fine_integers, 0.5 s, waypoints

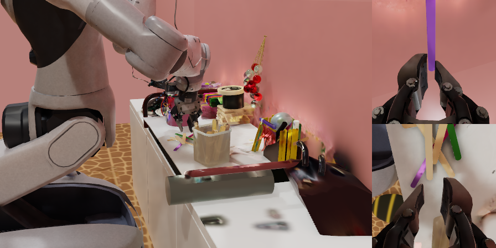R 337 -43 62, 0 28 -96, 100 2 0, 21. L 391 249 232, 82 47 -32, -50 86 -1, 8. Camera 49 -1295 466, 22 93 -29, 97 -23 0
33664,-4259,6178,-20472,-20867,-3013,2148,39110,24898,23236,-5050,18491,3477,766

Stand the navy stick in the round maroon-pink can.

33252,-3965,4873,-20490,-20872,-2873,2138,39029,24823,23151,-4952,18519,3466,354
